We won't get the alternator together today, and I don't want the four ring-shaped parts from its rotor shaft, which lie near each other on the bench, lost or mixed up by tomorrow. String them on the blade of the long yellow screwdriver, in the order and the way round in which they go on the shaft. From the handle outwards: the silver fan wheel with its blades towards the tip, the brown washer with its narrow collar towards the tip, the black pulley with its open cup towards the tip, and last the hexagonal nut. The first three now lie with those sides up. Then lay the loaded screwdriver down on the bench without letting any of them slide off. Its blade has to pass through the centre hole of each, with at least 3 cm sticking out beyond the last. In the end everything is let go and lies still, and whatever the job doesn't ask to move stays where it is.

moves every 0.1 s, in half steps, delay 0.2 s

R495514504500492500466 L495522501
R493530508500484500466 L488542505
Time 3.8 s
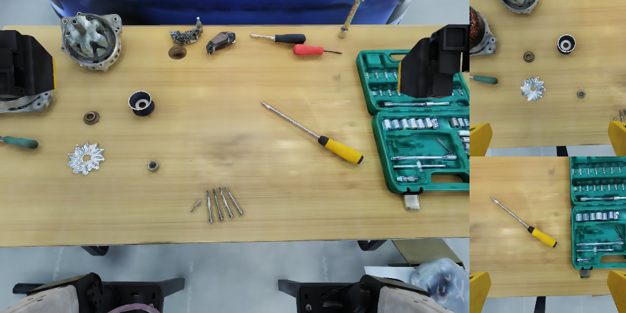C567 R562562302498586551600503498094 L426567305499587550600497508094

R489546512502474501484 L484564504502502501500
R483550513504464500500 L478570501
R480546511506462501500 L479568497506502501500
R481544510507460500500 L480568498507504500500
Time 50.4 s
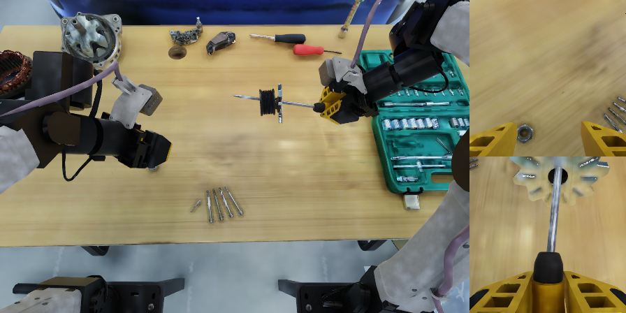C567 R546613322429571498500502600022 L461618309543582539586476455051

L467526493515510527500
L472518496511506520500
L479510500511504513500
L484506504511502509500
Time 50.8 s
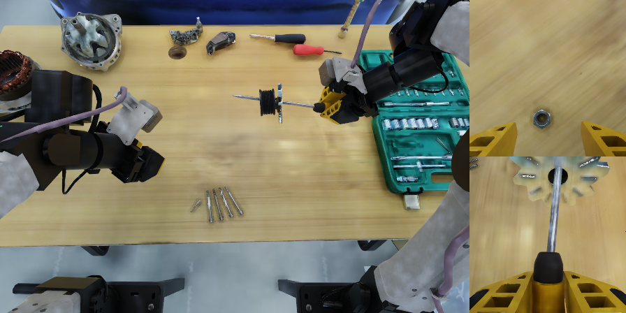C567 R546613322429571498500502600022 L456623306533585542585492448051

L487506506509500505500
L489508503507500504500
L491510504504498505500
L492510502504498505500
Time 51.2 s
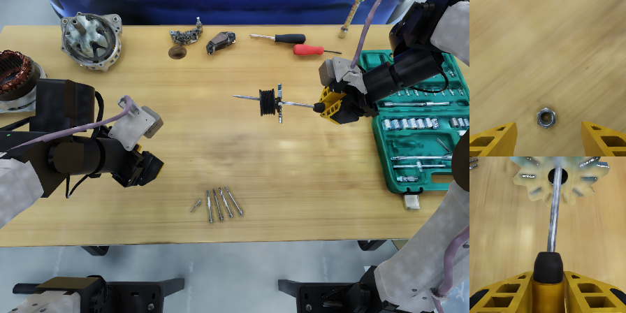C567 R546613322429571498499502600022 L455625306532584543584496446051

L491506504
L492504502
L492500502
L492500502
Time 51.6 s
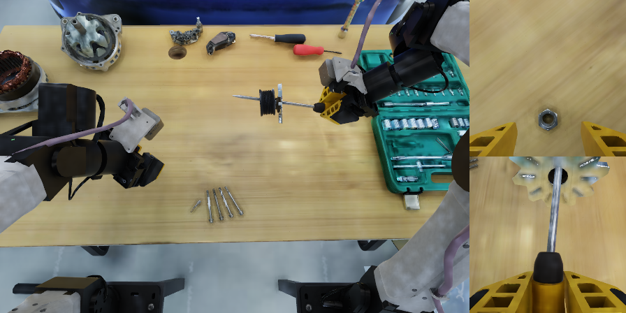C567 R546613322429571498499502600022 L455626306531584544584497446051

L492500502
L492500502
L492500502
L492500502
L495500501
L495498501
L497498501
L497496501
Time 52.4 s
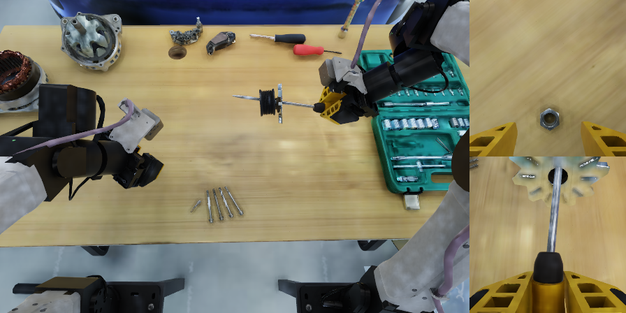C567 R546613322429571498499502600022 L454627306530584545584498446051

L497496501
L499496502
L499496502
L499496502
L499496502
L499496502
R499504497497500501490 L499516502
R499510495 L502536501501498498500
R499508495 L500556496
R499508497 L501566491495496497500
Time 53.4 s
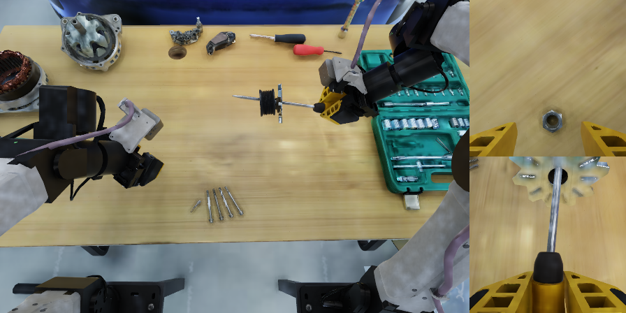C567 R546613322429571498499503600022 L454627307530583547584500446051

L501558491495496497500
R501502503 L501546491492496498500
R501502503 L500528493492496498500
R501502503 L500514496495496497500
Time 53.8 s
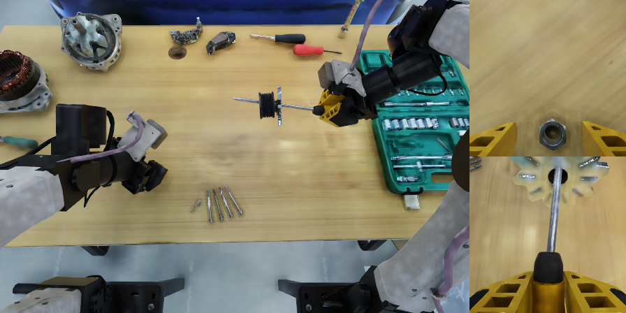C567 R546613321429570497499504600022 L454636307530583548584500446051

R501502503 L499506497497496498460
R501502503 L501506498497496498460
R501502503 L499506497497496498480
L499506497497496498486
